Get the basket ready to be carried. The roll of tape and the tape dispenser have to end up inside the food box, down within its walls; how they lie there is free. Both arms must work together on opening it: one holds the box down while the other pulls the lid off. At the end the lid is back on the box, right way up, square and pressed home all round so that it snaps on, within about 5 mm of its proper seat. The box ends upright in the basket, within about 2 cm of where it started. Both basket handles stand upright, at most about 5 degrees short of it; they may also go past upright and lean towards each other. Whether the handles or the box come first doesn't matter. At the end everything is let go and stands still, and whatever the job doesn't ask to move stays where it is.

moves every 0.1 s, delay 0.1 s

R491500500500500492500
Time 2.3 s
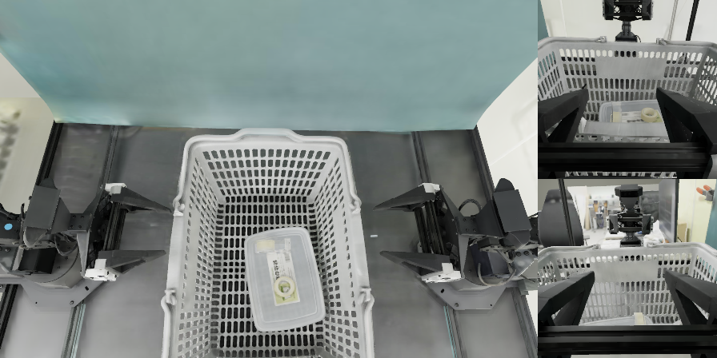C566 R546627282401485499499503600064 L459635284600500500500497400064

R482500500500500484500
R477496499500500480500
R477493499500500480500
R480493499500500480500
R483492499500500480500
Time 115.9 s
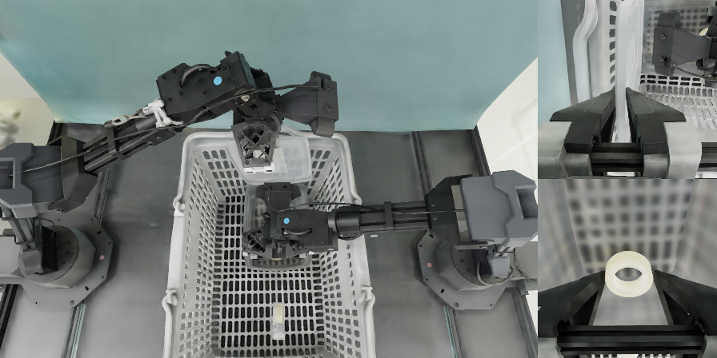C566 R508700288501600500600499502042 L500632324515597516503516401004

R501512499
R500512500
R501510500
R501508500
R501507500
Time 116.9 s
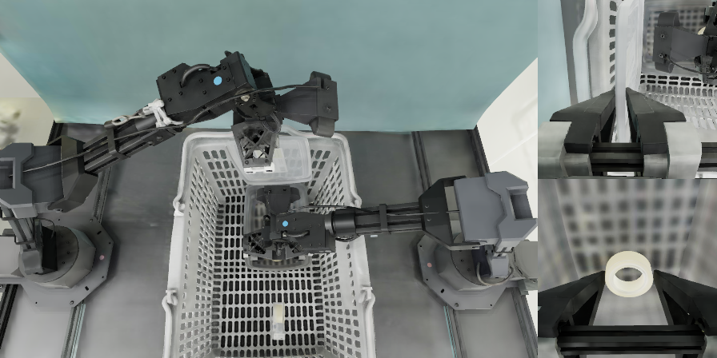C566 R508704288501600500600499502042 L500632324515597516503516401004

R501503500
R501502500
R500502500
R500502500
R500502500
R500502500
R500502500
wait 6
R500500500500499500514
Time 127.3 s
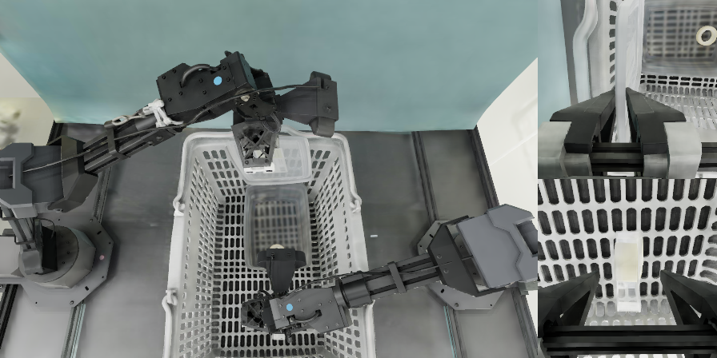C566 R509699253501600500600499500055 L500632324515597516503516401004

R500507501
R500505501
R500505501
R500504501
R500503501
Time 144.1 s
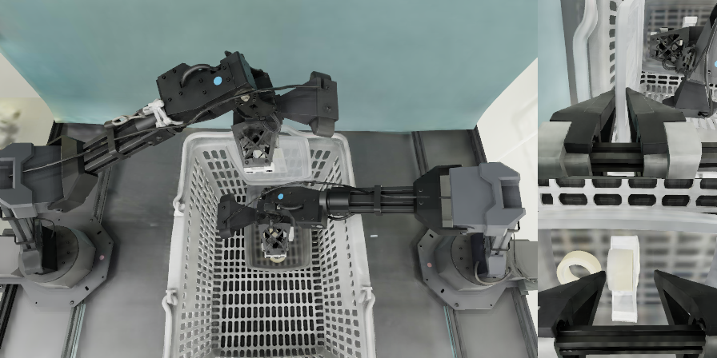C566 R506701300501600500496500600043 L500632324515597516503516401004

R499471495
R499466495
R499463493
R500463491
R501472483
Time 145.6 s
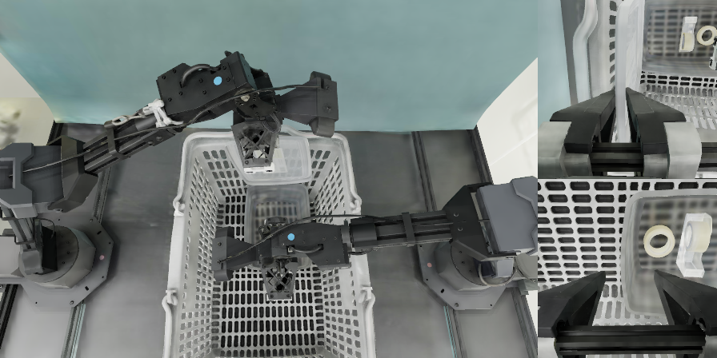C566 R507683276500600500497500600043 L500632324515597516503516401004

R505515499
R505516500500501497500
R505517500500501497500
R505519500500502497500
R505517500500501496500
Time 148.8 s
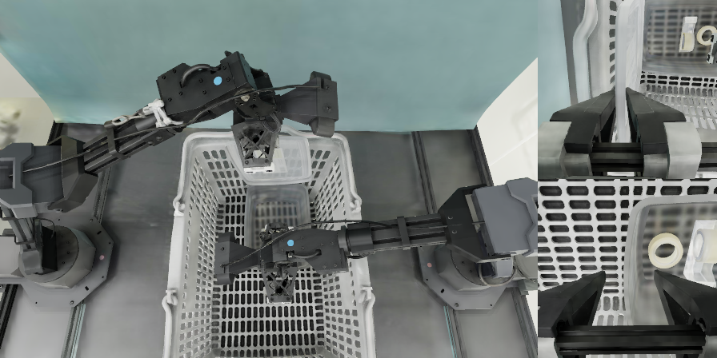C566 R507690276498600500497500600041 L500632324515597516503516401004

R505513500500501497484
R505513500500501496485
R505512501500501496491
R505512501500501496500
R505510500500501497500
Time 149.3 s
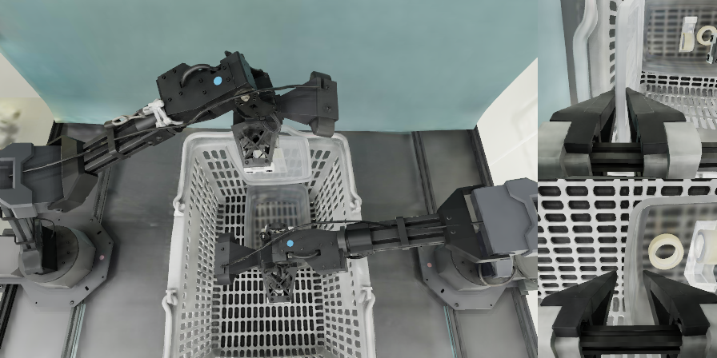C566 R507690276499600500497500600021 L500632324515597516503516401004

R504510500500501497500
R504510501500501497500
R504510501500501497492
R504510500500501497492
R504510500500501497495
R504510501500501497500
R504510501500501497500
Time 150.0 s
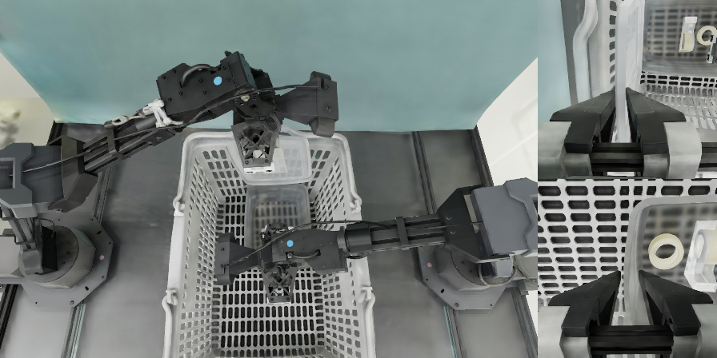C566 R507690276499600500497500600013 L500632324515597516503516401004

R504510500500501497500
R504510500500501497495
R504510501500501497495
R504510501500501497493
R504510500500501497495
R504510500500501497500
R504510501500501497500
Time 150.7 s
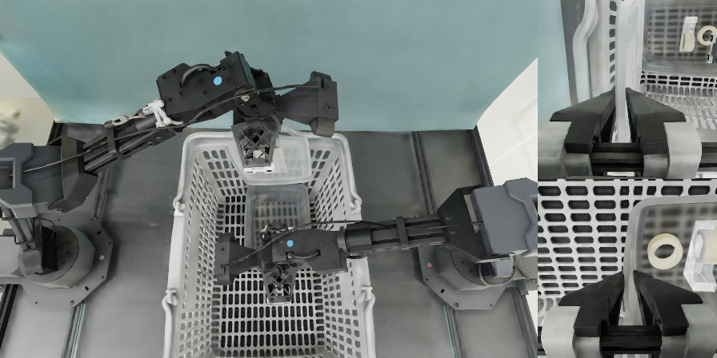C566 R507691276499600500498500600003 L500632324515597516503516401004

R504510501500501497500
R504510501500501497499
R504510500500501497499
R504510500500501497499
R504510501500501497499
R504510501500501497499
R504510500
R504510500
R504510501500501497499
R504509500
R504509500
R504509500
R504509500
R504509500
R504509500
R504509500
R504509500
R504509500
R504509500
R504509500
R504509501500501497499
R504509501
R504509500
R501508499
R498508498
R497507498
R495507497
R493507497
R494507497
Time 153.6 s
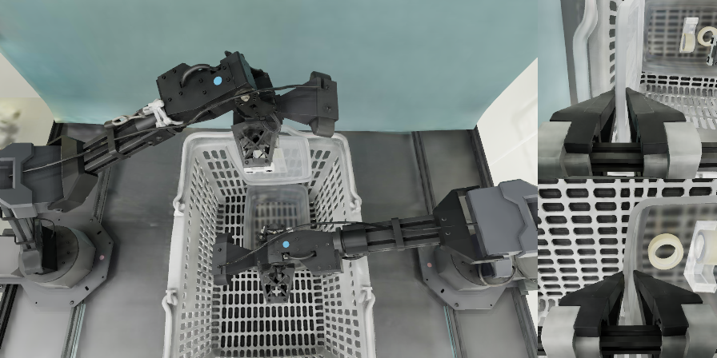C566 R506691275501600500498500600003 L500632324515597516503516401004

R493507496
R493508496
R493508495
R495508496
R497508497
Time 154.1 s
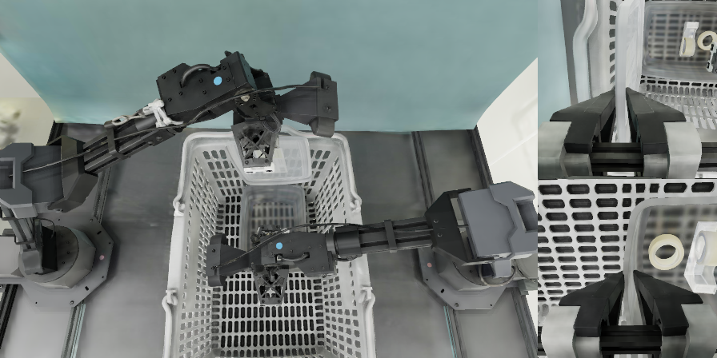C566 R503691275501600500499500600003 L500632324515597516503516401004

R499508497
R499508497
R499508497
R499508497
R499508497
R499508497
R499508497
R499508497
R499508497
R499508497
R499508497
R499508497
R499508497
R499508497
R499508497
R499508497
R499508498
R497508497
R496508496
R494507495500498499499
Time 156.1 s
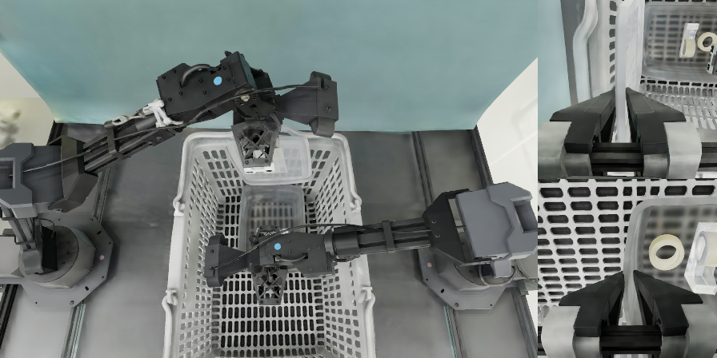C566 R503691275501600500499500600003 L500632324515597516503516401004

R494507495
R495508495
R496507496
R498507497500498500520
R498507498500499500520
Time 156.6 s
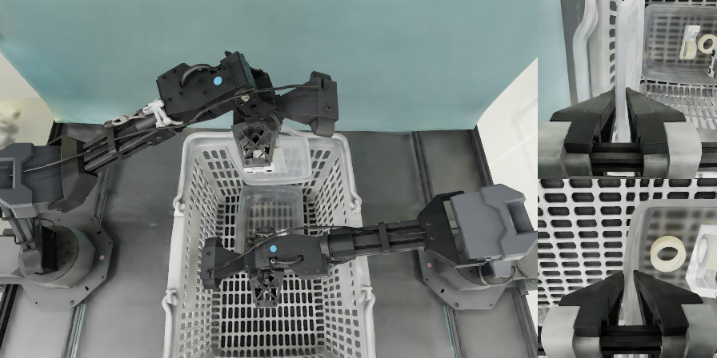C566 R501691274501600500498500600006 L500632324515597516503516401004

R499505498500499500514
R500503498
R501502499
hold
hold
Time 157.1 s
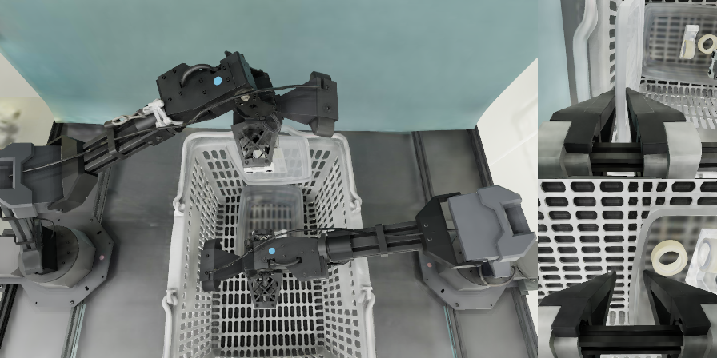C566 R501692273501600500497500600022 L500632324515597516503516401004

R501501499500499499508
R501501499500499499508
R501502499500500499505
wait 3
R500488499
R500475499
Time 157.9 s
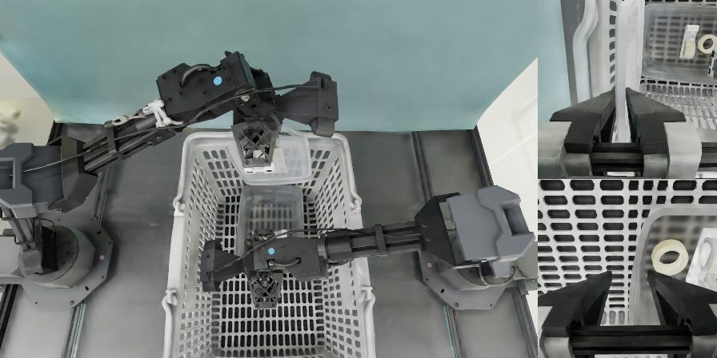C566 R501693273502600500497500600030 L500632324515597516503516401004

R499463500
R500455500500500503500
R504446502500501506500
R508441504500501508500
R512438505500502509500
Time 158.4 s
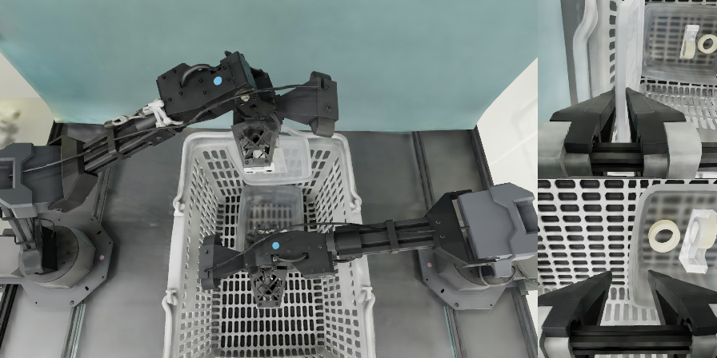C566 R503680273503600500497500600030 L500632324515597516503516401004

R515439506500503509500
R519443507500503511500
R522445506500502512500
R527450505500501513500
R529453505500501513500
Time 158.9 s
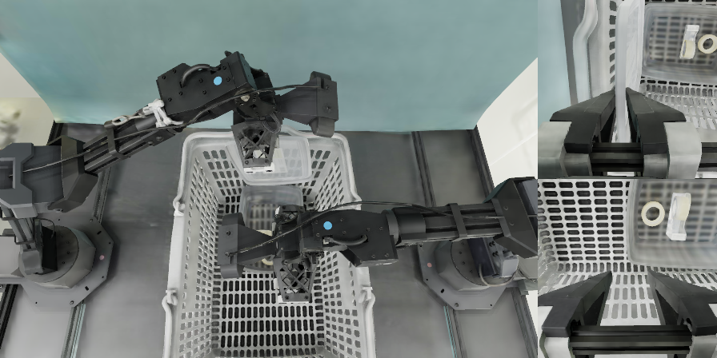C566 R510656274488599500498500600030 L500632324515597516503516401004

R533457505500501514495
R536462504500501515495
R539468503500502515488
R542471502500501516491
R540477500500500514488
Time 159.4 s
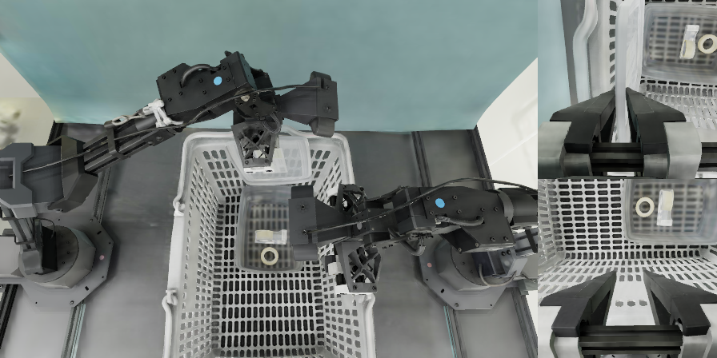C566 R526638276466594499499500600020 L500632324515597516503516401004

R533482501500501512492
R526488501500501509500
R516494501501501506500
R512497501501501504500
R510498500501500504500
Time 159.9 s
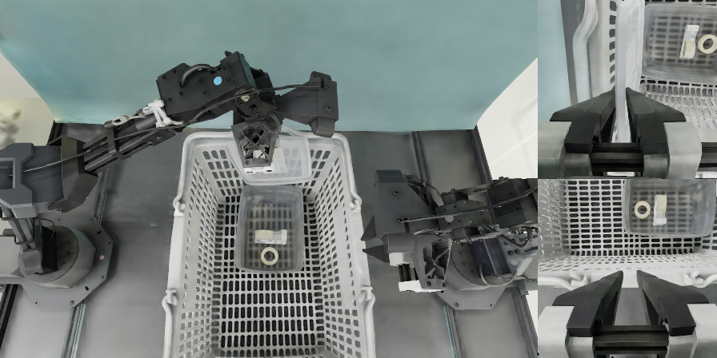C566 R539629276451587499499500600009 L500632324515597516503516401004

R510498501500500503500
R508499500500501503500
R505501501
R502503500
R501503500500500500492
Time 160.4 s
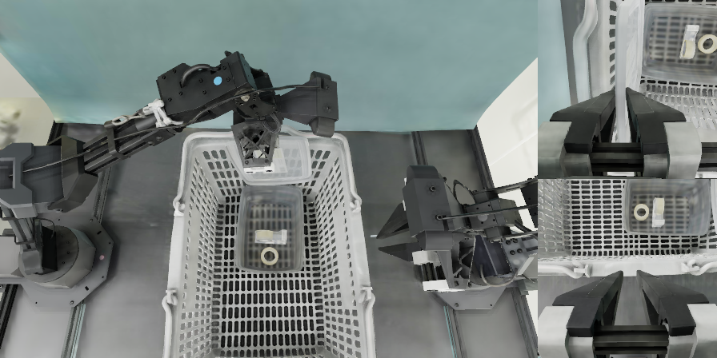C566 R544626276445584500499500600009 L500632324515597516503516401004

R502504500500500500492
R503502500500500501500
R502503501
R500504500
R497506500
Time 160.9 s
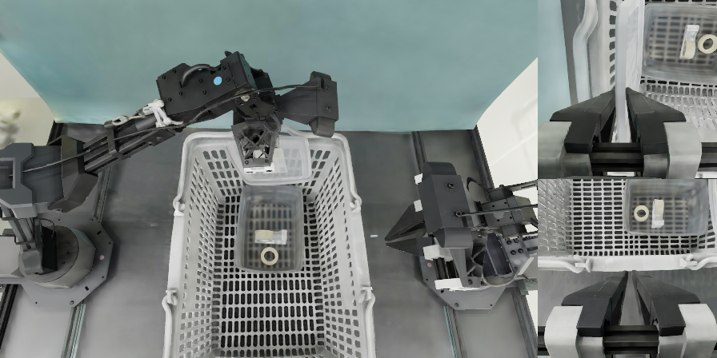C566 R546624276443582499499500600000 L500632324515597516503516401004

R496507500
R496507500
R496507500
R496506500
R496506501
R496506501
R496506501
R496506501
R496506501
R497506500
R498504501
R499502500
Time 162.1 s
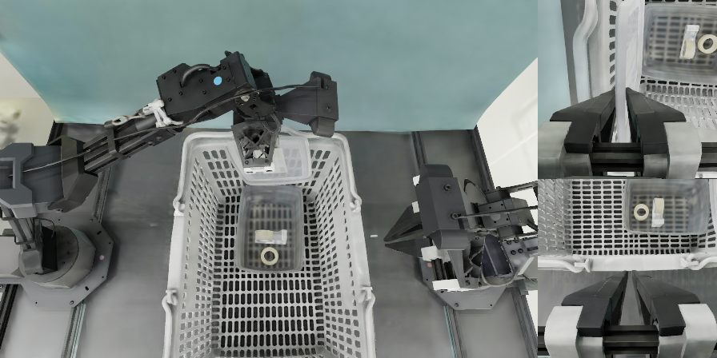C566 R546625276444583499499500600000 L500632324515597516503516401004

R499502500
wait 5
L503502490507500504500
L506505480514501508500
L510508471517502510500
L511508467518503510500
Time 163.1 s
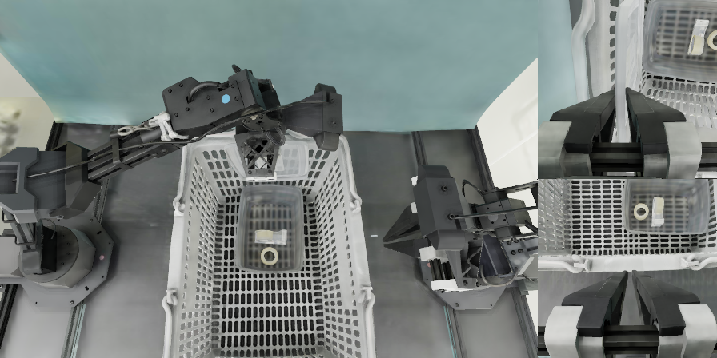C566 R546626276444583499499500600000 L500633320509596526501526403004

L508508470519501508500
L505509473520500506500
L502511473521499503500
L500515472522500502500
L499514473521500500500
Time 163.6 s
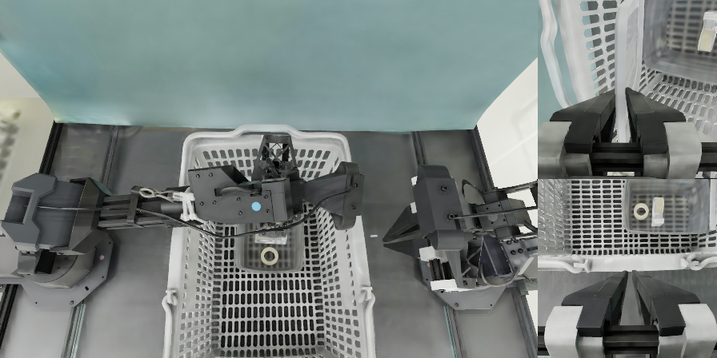C566 R546626276444583499499500600000 L503638307500585552496552415004

L497510475520501498500
L496509480519500498500
L496509483518500498500
L497511485518500498500
L497513486518500498500
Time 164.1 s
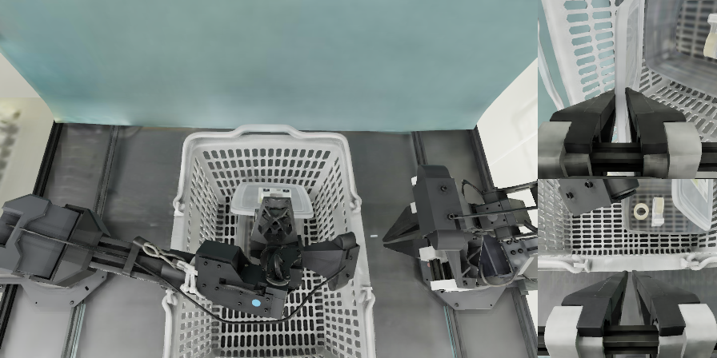C566 R546626276444583499499500600000 L503645296501568573496573432004

L498514487515500499500
L499516490512500500500
L500516493510500500500
L500515494510500500500
L500511496507500500500
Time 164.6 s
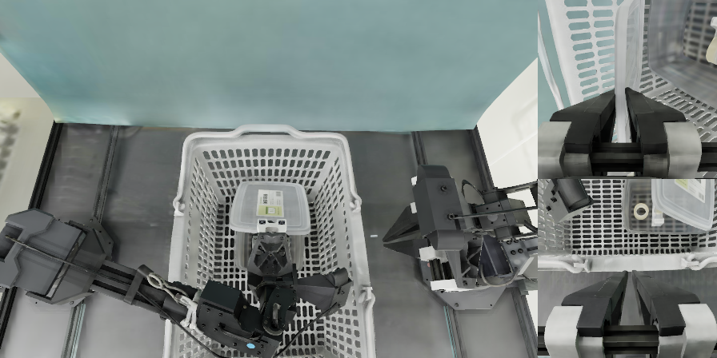C566 R546626276444583500499500600000 L502651291502554584497584446004

L500510496507500500500
L500509496507499500500
L499510496507500500500
L499506497506500500500
L499506497506500500500
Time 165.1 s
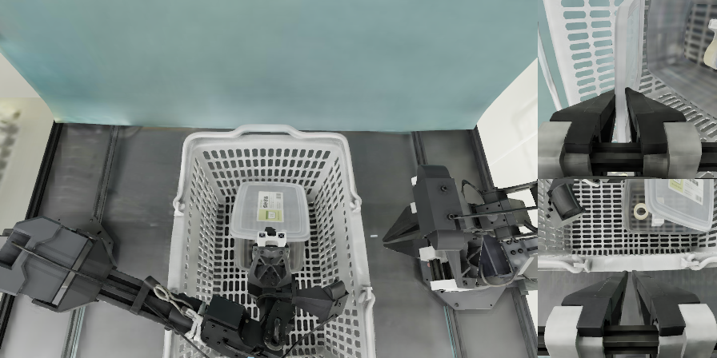C566 R546626276444583500499500600000 L502655289503548588497588452004

L500507497506499500500
L499507498505499500500
L499505498505500500500
L499504498505500500500
L499503499504500500500
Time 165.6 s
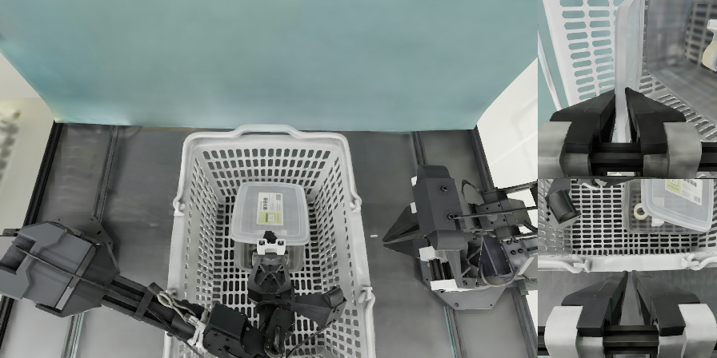C566 R546626276444583500499500600000 L502657288503544590497590456004

L499502499
hold
hold
hold
hold
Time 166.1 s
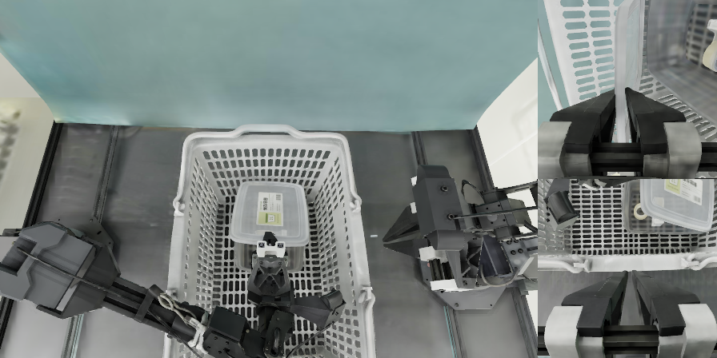C566 R546626276444583500499500600000 L502657287503543590497590457004

hold
hold
hold
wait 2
L501503501498499500500
L503506503
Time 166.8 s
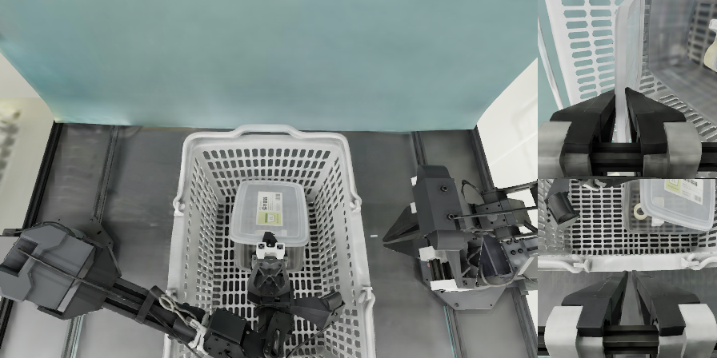C566 R546626276444583500499500600000 L502658287502542591497591459004

L503505502497500500500
L503505503497500500500
L502504505496499499500
L502504506497499499500
L501504506497499500500
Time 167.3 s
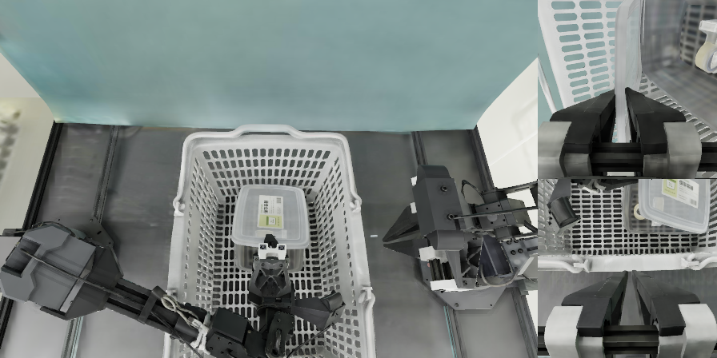C566 R546626276444583500499500600000 L503660287503544590496590456004

L501503506
L500502505
L500502505
L499502505
L499502505
L499501505
L500500504
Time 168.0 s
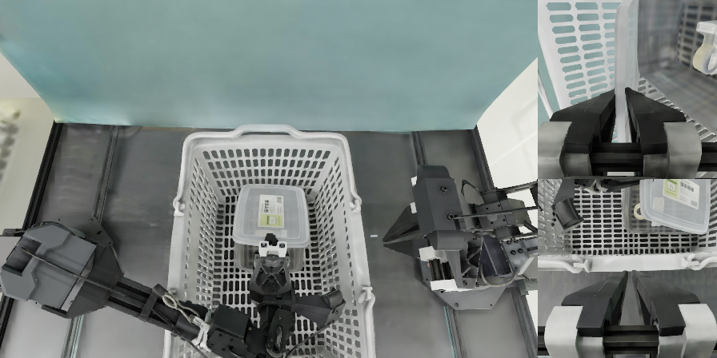C566 R546626276444583500499500600000 L503661288503545589496589455004

L500500504
L500500504
L500499504
L500499503
L500499503
L500499503
L500499503
L500499503
L501499502
hold
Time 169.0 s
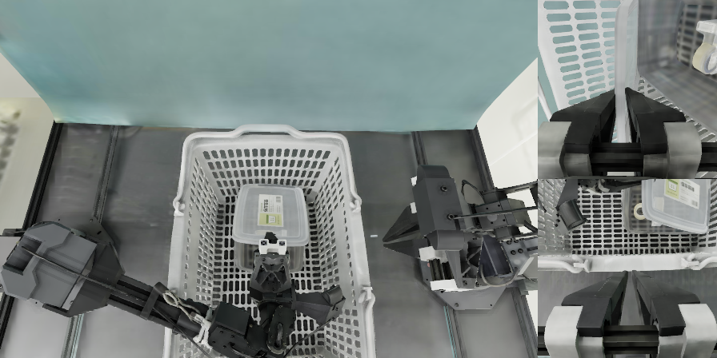C566 R546626276444583500499500600000 L503662288502546589496589454004

hold
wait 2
L501500500498500499514
L501502500497500499505
L501502500496501499500
L501502500496501499500
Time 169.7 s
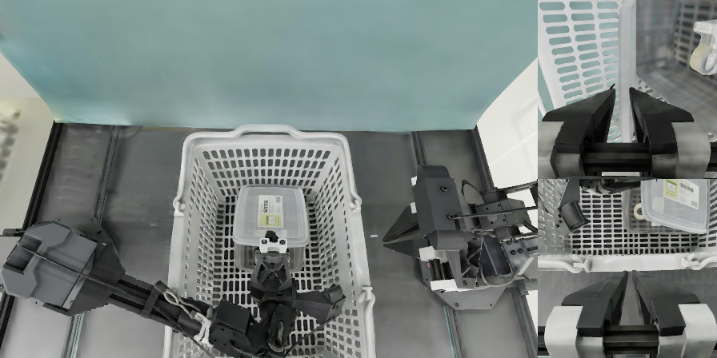C566 R546626276444583500499500600000 L503663289502548588496588452010

L500505498493500499508
L499508494490500499508
L499510493488500499508
L498509492487499499500
L498504495491499499500
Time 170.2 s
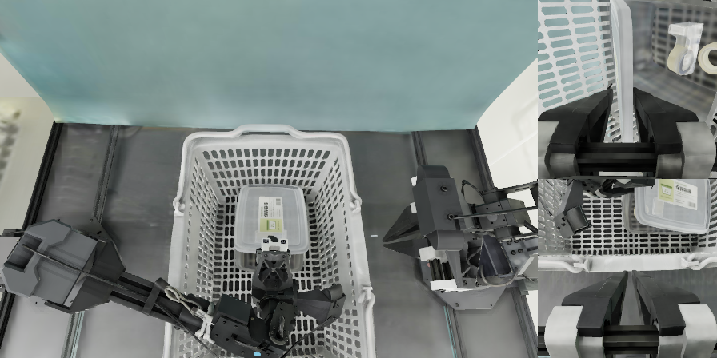C566 R546626276444583500499500600000 L503668287502558581495581442017

L499502496493499499500
L499501496493500498500
L499501495493500498500
L499500496495500498500
L498500497496500499500
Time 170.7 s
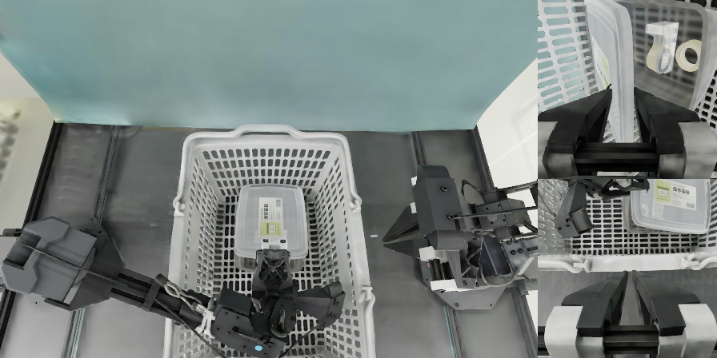C566 R546626276444583500499500600000 L503672285501566575495575434018

L498501497495500499500
L498500498496500499500
L498499498496500499505
L498498498496500499505
L498497499
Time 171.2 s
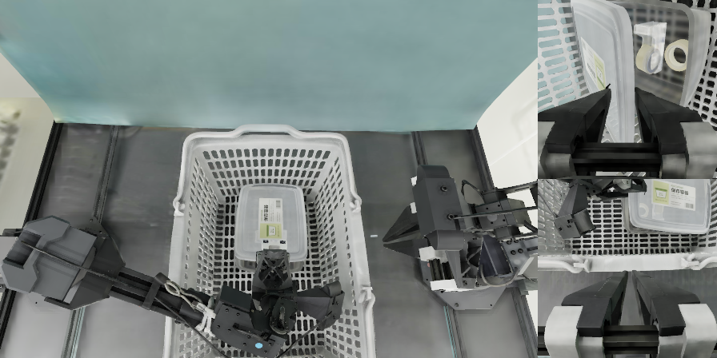C566 R546626276444583500499500600000 L503674283501570571495571430021

L498496499
L498495500
L498495500
L498495500
L498494500
L498494500
L499496500
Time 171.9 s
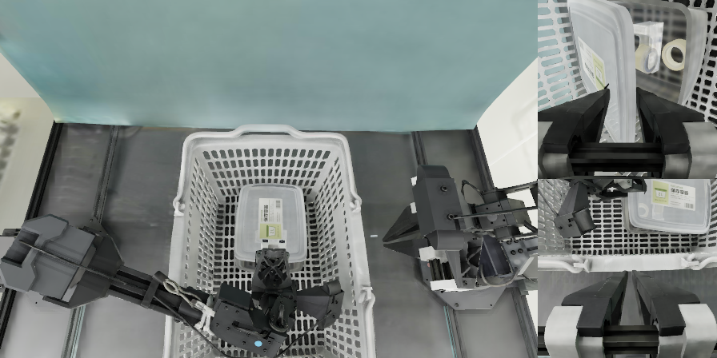C566 R546626276444583500499500600000 L503674283502571570496570429023

L500498500
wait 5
L500505498
L499509496498500500500
L499513494497500500500
L500514493496500500500
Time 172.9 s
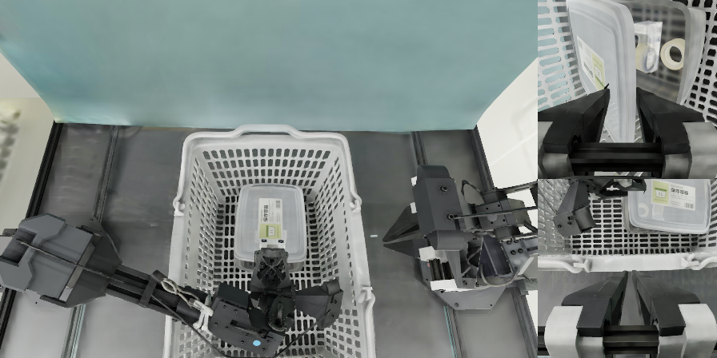C566 R546626276444583500499500600000 L503675283502573569496569427023

L500511494
L500510495
L499511496
L499513495499500501500
L499514495
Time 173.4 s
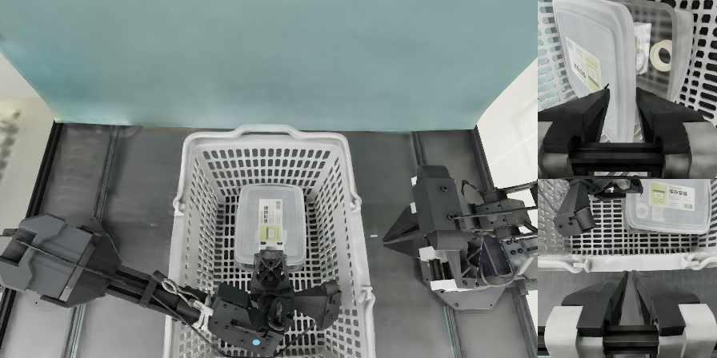C566 R546626276444583500499500600000 L503677281502575566497566425023

L500514494
L500513495499501502500
L500513495
L499512496
L499512497
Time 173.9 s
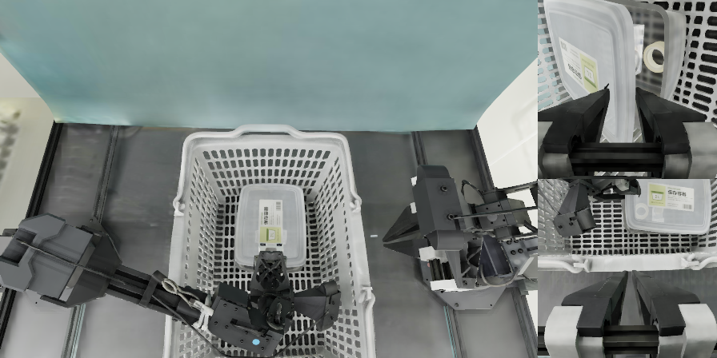C566 R546626276444583500499500600000 L503679280503576564498564424023

L499511497
L499511497
L499511497
L499511497
L499511497
L499510497
L499510497
L499507497
L500504498
